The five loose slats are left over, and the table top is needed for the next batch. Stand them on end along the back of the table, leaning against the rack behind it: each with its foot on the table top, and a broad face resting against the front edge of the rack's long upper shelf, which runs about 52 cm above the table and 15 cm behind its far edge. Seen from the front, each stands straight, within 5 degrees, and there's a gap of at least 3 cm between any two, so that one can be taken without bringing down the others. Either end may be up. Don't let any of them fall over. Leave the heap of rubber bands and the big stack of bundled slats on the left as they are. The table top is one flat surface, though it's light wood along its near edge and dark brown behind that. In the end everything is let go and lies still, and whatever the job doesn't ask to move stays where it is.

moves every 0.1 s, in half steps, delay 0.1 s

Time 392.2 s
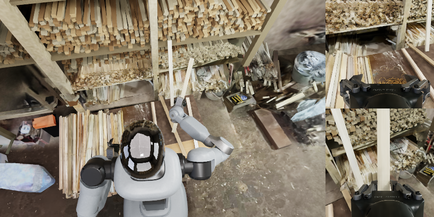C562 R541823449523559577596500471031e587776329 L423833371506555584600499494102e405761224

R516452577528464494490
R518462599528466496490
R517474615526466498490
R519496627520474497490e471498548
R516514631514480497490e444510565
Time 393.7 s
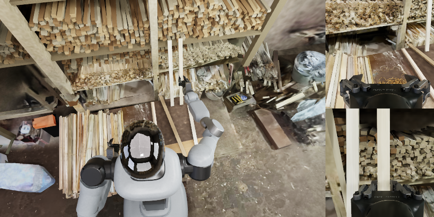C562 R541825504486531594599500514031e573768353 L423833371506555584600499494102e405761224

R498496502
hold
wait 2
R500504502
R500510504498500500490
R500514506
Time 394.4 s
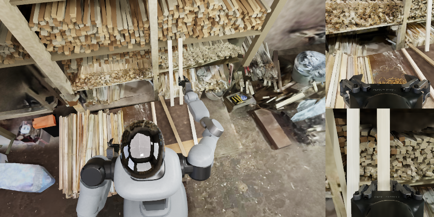C562 R541825504486531594599500515031e572768354 L423833371506555584600499494102e405761224

R500514506
R500512504
R502508504
R502506502
R502506500
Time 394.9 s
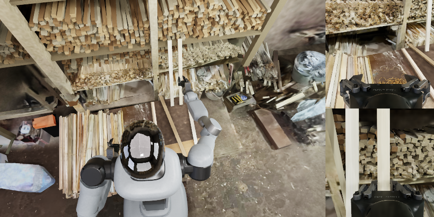C562 R541827505486532594599500515031e570768355 L423833371506555584600499494102e405761224

R502508500
R502510500
R500508500
R500508500
R500508500
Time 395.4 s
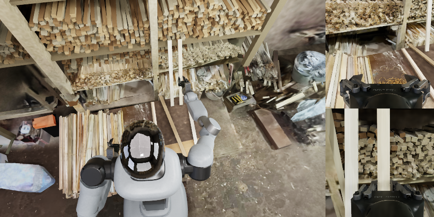C562 R541828506486532594599500515031e568768356 L423833371506555584600499494102e405761224

R500510498
R500512496
R500500500
R500500500500500500490
R500500498
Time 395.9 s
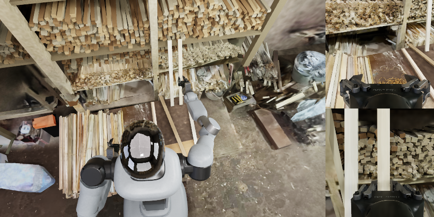C562 R541828506486531594599500515031e568768356 L423833371506555584600499494102e405761224

R502502496
R502504496
R506504498
R506504498
R506504498
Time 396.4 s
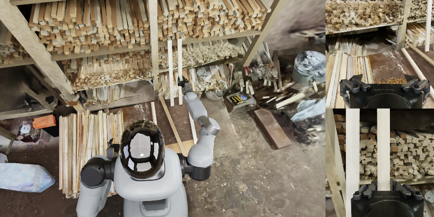C562 R540828506486531594599500515031e568768356 L423833371506555584600499494102e405761224

R504504498
hold
hold
hold
R500500500500500500527
R500500500500500500527
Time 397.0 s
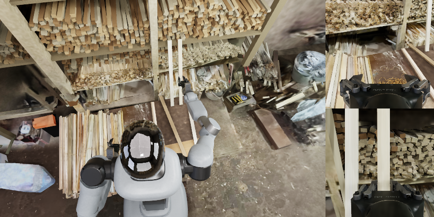C562 R541828506486531594599500515032e568768356 L423833371506555584600499494102e405761224

R500500500500500500521
R500500500500500500506
hold
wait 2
R503500490
R503500480496500500500
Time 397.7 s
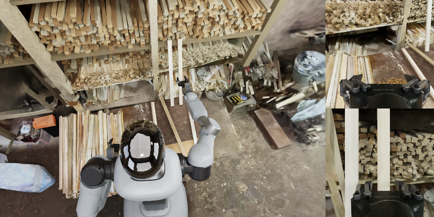C562 R541828506486531594599500515055e570768355 L423833371506555584600499494102e405761224

R509504452490500499500
R508498434488500499500
R516506405480500497500
R517510387472498496500
R521518379468498496500
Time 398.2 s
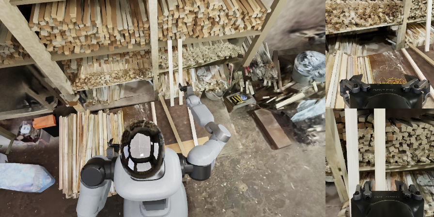C562 R546831489489545589599500513055e584769344 L423833371506555584600499494102e405761224

R523522383466500494500e560492435
R525532387462500494500e545492449
R527538389460502496500
R534544394460502496500
R532552398458502496500
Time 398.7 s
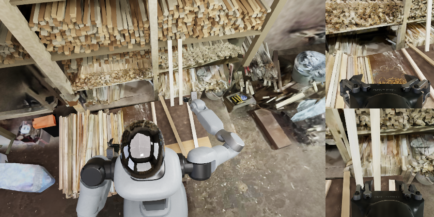C562 R554841458493574567599499512055e598764331 L423833371506555584600499494102e405761224

R536560402456502493500e529456512
R534564406456502493500e538420542
R543572410456502491500
R549576415459502490500
R547584423459502490500
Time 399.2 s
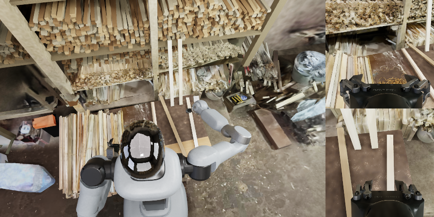C562 R561858432496595532600501509055e604752338 L423833371506555584600499494102e405761224

R544592428458502492500e460436596
R537588448468500492500
R538580466477498491500
R521570475484500495500e441506553
R517558491490500495500
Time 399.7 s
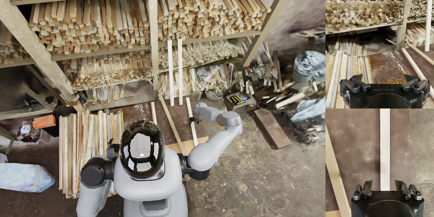C562 R569880416501600503600499508055e595742355 L423833371506555584600499494102e405761224

R512540499
R504530498
R500516500e481498515
R498506500e487492513
R502498506
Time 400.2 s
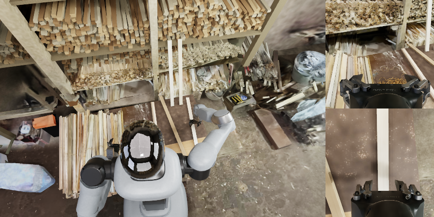C562 R570888414502600499600498507055e587745360 L423833371506555584600499494102e405761224

R498498506
R496498504
R494498502
R496498502
hold
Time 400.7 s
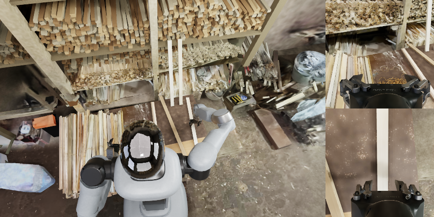C562 R570887415502600499600498508055e586745361 L423833371506555584600499494102e405761224

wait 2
R500520504
R500542506
R502546500
R506536496
R508522498e473508512
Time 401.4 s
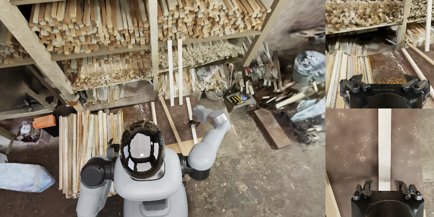C562 R570894416502600500600498508055e582749362 L423833371506555584600499494102e405761224

R504516498e475500515
R508508500
R504502502
hold
hold
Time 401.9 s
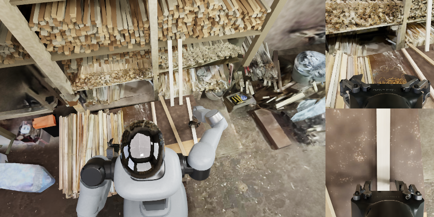C562 R570897416502600500600498508055e578751364 L423833371506555584600499494102e405761224

hold
R500500498500498500460
R500500500500498500460
R500500500500500500471
R502500500500500500486
R502500500500500500486
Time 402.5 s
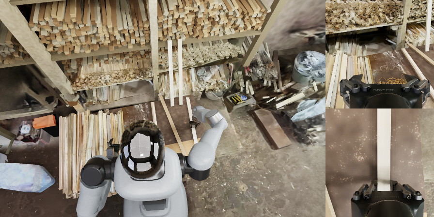C562 R570897416502600500600498508030e579750364 L423833371506555584600499494102e405761224

R500500500500500500486
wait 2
R500486500
R502474500504500500490
R500446504510500503490
R498426500514500503490
R494396506522498505490e588404475
R490376505528498506490e595398455
